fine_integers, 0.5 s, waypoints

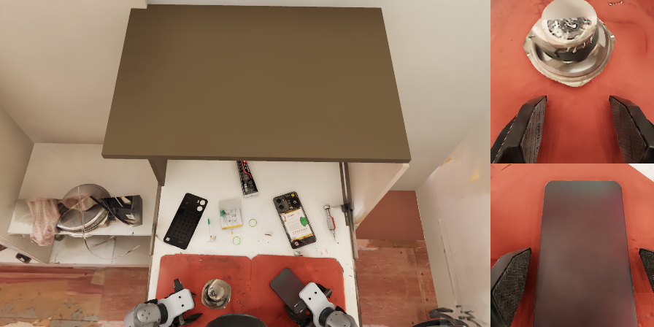R 199 -149 22, 54 51 -67, 68 -73 -1, 82. L 174 118 20, 29 -66 -69, -92 -40 0, 47. Camera 19 -3 1126, 46 0 -89, 1 -100 1
19880,-14872,2231,-24420,-9585,-10817,8220,17425,11762,2048,21372,-13908,9069,4682

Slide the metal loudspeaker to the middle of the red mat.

19880,-14874,2231,-24420,-9585,-10817,8220,18315,11039,2465,20419,-13427,10180,4626
